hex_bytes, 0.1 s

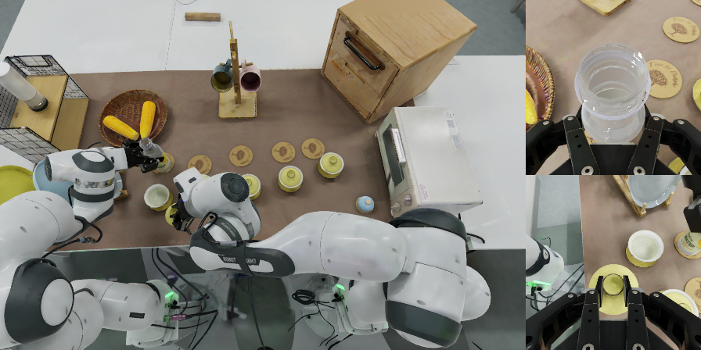R -269 844 228, -61 79 6, 9 0 100, 28. L -390 926 469, 52 70 49, 68 0 -73, 62. Camera 1025, 0 92 38, 100 0 0

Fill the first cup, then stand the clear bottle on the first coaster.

800800800800800800FFE7FD7FD7FB8117FF7F8BE2
